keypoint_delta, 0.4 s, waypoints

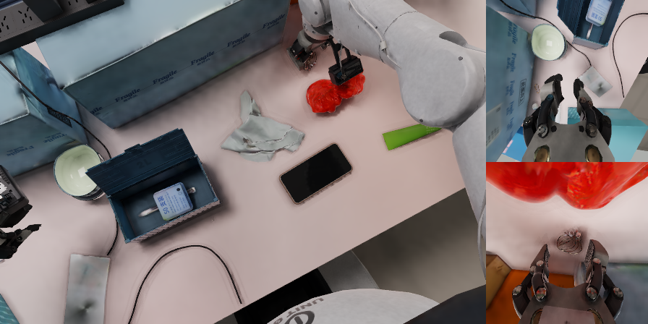R 158 903 421, 1 100 0, -86 1 -52, 71. L -380 711 18, 33 90 28, 65 0 -76, 20. Camera 919, 0 98 17, 100 0 0

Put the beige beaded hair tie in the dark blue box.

R499502499438501463560500537 L500500500503500496497500503
